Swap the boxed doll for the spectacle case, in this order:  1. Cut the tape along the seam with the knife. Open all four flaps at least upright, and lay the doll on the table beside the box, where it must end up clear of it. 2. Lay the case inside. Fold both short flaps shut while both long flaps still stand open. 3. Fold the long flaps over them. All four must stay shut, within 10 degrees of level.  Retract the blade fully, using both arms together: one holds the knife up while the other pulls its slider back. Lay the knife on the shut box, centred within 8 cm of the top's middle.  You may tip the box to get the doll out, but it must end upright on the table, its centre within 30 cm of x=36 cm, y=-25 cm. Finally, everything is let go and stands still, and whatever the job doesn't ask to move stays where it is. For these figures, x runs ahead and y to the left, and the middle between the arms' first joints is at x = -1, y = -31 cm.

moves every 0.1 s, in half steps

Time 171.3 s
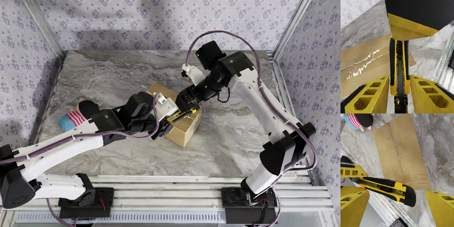C559 R512668360454588510571530564092 L495676346561566543557500418031

hold
hold
R500504496
R500510494
R498512494500502502500
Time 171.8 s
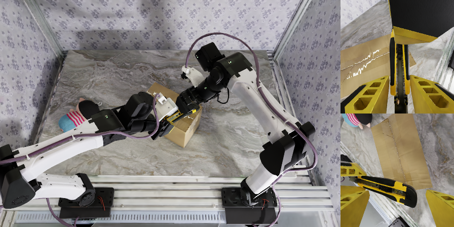C559 R512671359455589507571530564092 L495676346561566543557500418031

R498504498
R496498500506504506500
R494496500506506506500
R494500500506506506500
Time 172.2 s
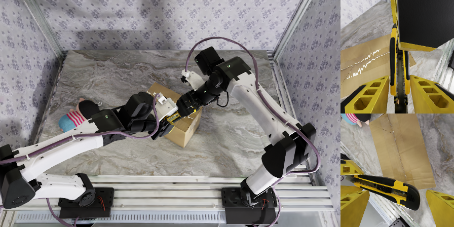C559 R512673357455589507571531564092 L495676346561566543557500418031

R494498502506506506500
R496500504506506506500
R494500506506508506500
R494502504506508506500
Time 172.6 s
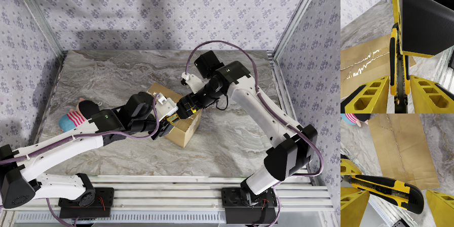C559 R512675356455589508572531562092 L495676346561566543557500418031

R494498506506506506500
R496498506506506506500
R497500508506506504500
R496500506506504504500
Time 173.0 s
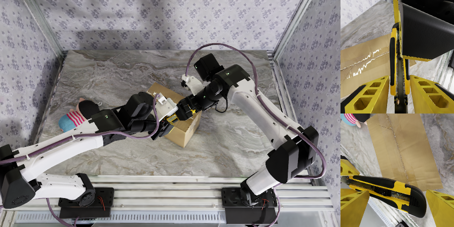C559 R511677356454588509572532562092 L494676345561567543557500418031

R497504508506504504500
R497508508504504502500
R497512508 L502496502
R500500500500500500500 L504494504
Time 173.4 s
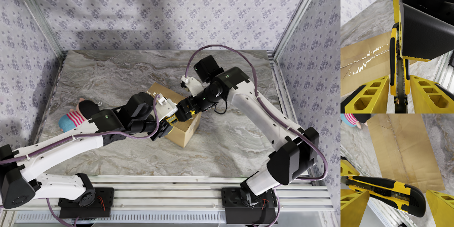C559 R511678356453588510572532562092 L494677345560568542557500418031

R500500500 L504492504
L504490504
L504490504
R498494502500502502500 L504490504
R496488504502504502500 L504490504
R494494506 L504490504
R495500508 L504492504
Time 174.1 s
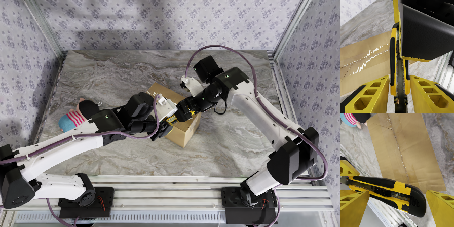C559 R510678356453588510572532561092 L494677345560568542557500418031

R495504508 L504492504
R495510508 L504492504
R500500500500500500500 L504492504
R500500500 L504492504
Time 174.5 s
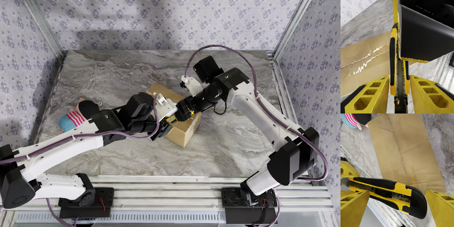C559 R510678356452587511572532562092 L494677345560568542558500418031

L504492504
L504492502
R504502502500500500483 L504494502
R508502503500500500483 L504494502
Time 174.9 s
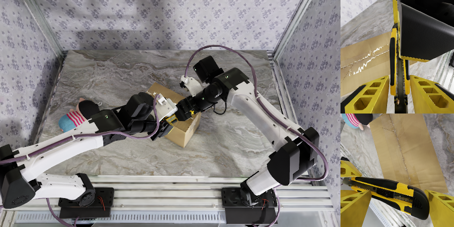C559 R510677356451586510571533562082 L494677345560568542557501418031

R515502507500502498479 L502494502
R517504509500500496486 L504492504
R519504509500498496480 L504492504
R518504505500496494486 L504492504
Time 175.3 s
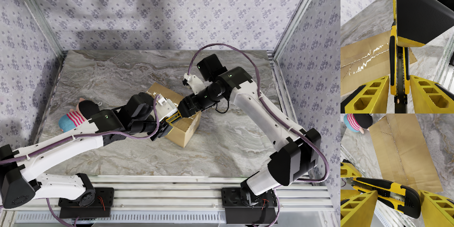C559 R511676357449585511572535560062 L493677345559568542557501418031

R518504505500496494478 L504490504
R520506505499496492482 L506490504
R523508506499496492475 L506490504
R524512504499496490480 L508490503
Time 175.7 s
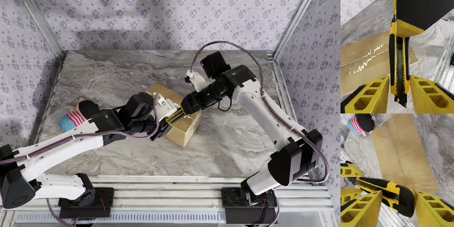C559 R512674359447584512571537560048 L493677345559569542558501418031

R522514502499496488482 L508490501
R520516501499496486484 L506492502
R518520501499496486485 L504492502
R518522501499496486485 L504492504
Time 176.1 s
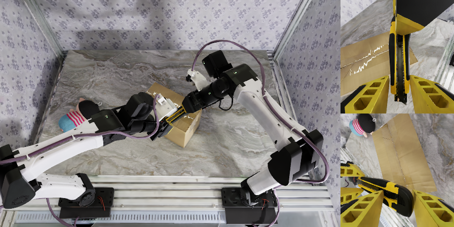C559 R512673359446583512570537560044 L493677345559568543558501418031

R518522501499496486486 L504492502
R518522499499496484490 L504492502
R518524499499496484490 L504494502
R518522499499496484490 L504494502
R518524499499496484490 L504492502
R518524499499496484490 L504494502
R518524499499496484490 L502494504
R518524499499496484490 L502492504
R518524499499496484490 L504494502
R518524499499496484490 L504492502
R516520501499496488490 L504492502
R514516501499498490490 L504494502
R512514503499498492490 L504492502
R508510503500498494490 L504494502
R508508505500500496490 L504494504
R506506506498500498490 L504494502
R506506504 L502494502
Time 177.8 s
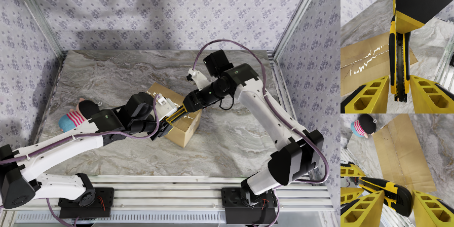C559 R512673359445582512570538560042 L493677346560568543558501418031

R506508504 L502494502
R506508504 L502494502
R506508504500500494490 L502494502
R506508504500500494490 L504494502
R506508504500500494490 L504494502
R506510504500500494490 L504496502
R506510504500500494490 L502494502
R506510504500500494490 L502494502
R506510504500500494490 L504494502
R506510504500500494490 L504496502
R506510504500500494490 L502494502
R506510504500500494490 L502494502
R506510504500500494490 L504494502
R506506504 L504494500
R504502502500500496490 L502496502
R504498502 L502494502
R504494502500500500490 L502496502
